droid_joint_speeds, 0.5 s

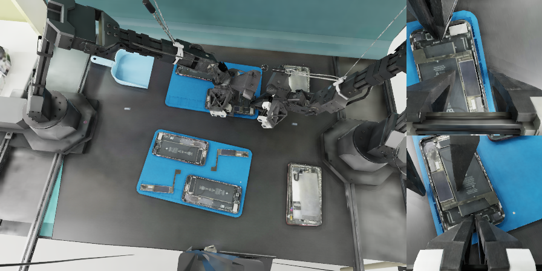R joints -21 9 64 2 -32 0, 133 -143 20, 30 70 -65, 92 -39 0, 0. L joints 16 33 -2 -19 37 44, 111 -74 22, -8 -43 -90, -97 25 -3, 41. Camera -320 -8 778, 39 2 -92, 10 -99 2

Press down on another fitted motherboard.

[-0.01, 0.01, 0.00, -0.01, 0.00, 0.00, 1.00, 0.00, -0.02, -0.01, 0.01, 0.03, -0.01, 0.71]
